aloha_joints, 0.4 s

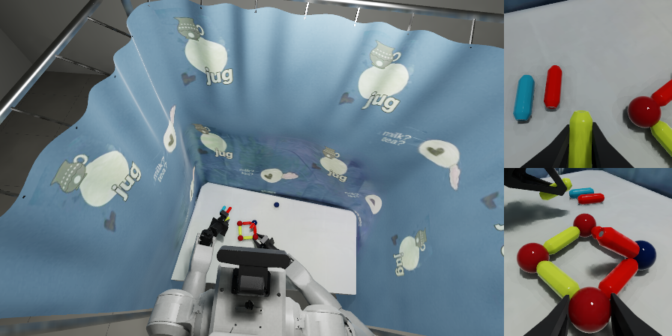R joints 13 -38 40 107 -18 -1 6, 375 -16 27, 59 73 -34, 78 -63 0, 34. L joints -22 7 -2 -114 -13 38 31, 453 160 50, 67 -37 -65, -47 -88 2, 17. Camera 53 12 1400, 49 2 -87, 9 -100 2
[-0.378, 0.129, -0.039, -1.982, -0.226, 0.665, 0.539, 0.19, 0.224, -0.668, 0.691, 1.861, -0.308, -0.024, 0.107, 0.37]

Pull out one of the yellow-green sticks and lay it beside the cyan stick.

[-0.347, 0.125, -0.005, -1.961, -0.272, 0.716, 0.573, 0.03, 0.224, -0.668, 0.691, 1.861, -0.308, -0.024, 0.107, 0.30]
